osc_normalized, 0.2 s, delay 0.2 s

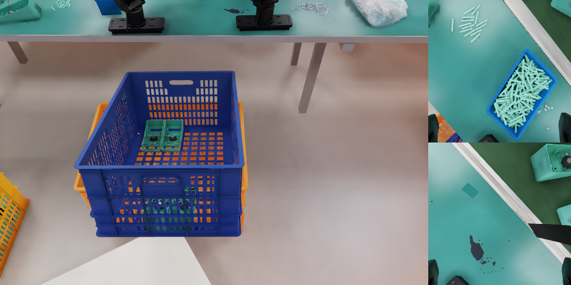R 148 -129 250, 40 28 -87, 71 -70 10, 94. L 140 406 235, 24 28 -93, 76 -66 0, 94. Camera -1089 -42 704, 62 0 -79, -2 -100 -2

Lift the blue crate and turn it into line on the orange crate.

[-0.105, 0.066, -0.067, 0.007, 0.033, 0.177, -0.90, -0.122, 0.050, -0.070, -0.006, 0.015, 0.168, -0.90]
